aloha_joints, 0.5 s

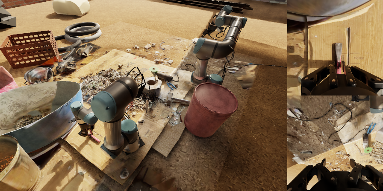R joints 24 -115 103 -91 -65 -62, 372 -669 430, 47 -2 -88, 1 100 -1, 88. L joints 109 -98 146 -134 -90 178, 224 669 23, -7 -3 -100, 37 -93 0, 28. Camera -548 702 1042, 60 -41 -68, -56 -83 0
[1.908, -1.702, 2.547, -2.338, -1.573, 3.101, 0.32, 0.424, -2.011, 1.790, -1.584, -1.131, -1.084, 1.00]

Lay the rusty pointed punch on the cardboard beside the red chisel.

[1.911, -1.820, 2.521, -2.194, -1.575, 3.104, 0.33, 0.424, -2.011, 1.790, -1.584, -1.131, -1.084, 1.00]
